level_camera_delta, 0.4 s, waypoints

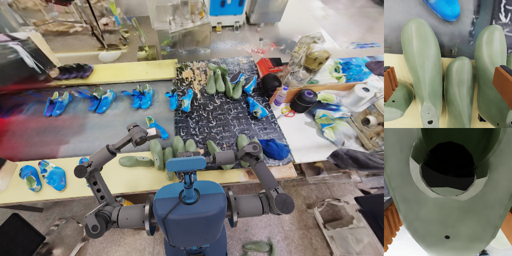R -32 1063 432, 5 94 34, -100 6 0, 58. L -270 950 514, 11 95 30, 97 -17 17, 68. Camera 1138, -2 85 53, 100 3 0

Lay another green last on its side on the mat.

R498502501500500501442 L500500500
